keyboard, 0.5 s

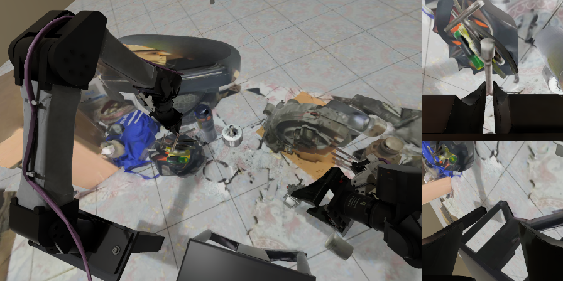R 168 536 99, -48 71 51, 57 70 -43, 76. L -232 599 388, -24 97 9, 67 9 73, 8. Camera 821, -13 86 49, 99 15 0

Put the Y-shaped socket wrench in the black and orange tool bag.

R> x1 L> a5 f38 s1 i1 l1 x8
